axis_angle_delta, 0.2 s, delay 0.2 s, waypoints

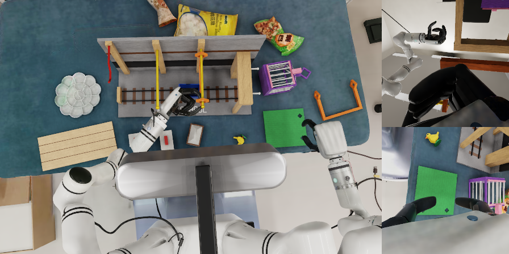R 291 -376 149, 35 39 -85, 91 8 41, 31, tips 1 99 120, -13 127 147, -18 70 92, -34 75 80, -51 77 69. L 406 -56 181, -25 -93 27, 97 -26 2, 9, tips -3 101 111, 16 114 143, 20 69 88, 37 74 78, 53 78 69. Camera 193 3 1127, 15 -1 -99, -10 -100 0

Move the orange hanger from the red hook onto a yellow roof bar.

right position: 0.0 0.0 0.0; rotation: 0.03 0.97 -0.24 0.1; gripper: 3.5; thumb: 0.0 0.0 0.0; index: 0.0 -0.2 0.0
left position: -0.1 0.0 -0.1; rotation: 0.15 0.09 -0.98 0.7; gripper: 3.4; thumb: 0.1 -0.3 0.7; index: 0.0 0.9 0.3
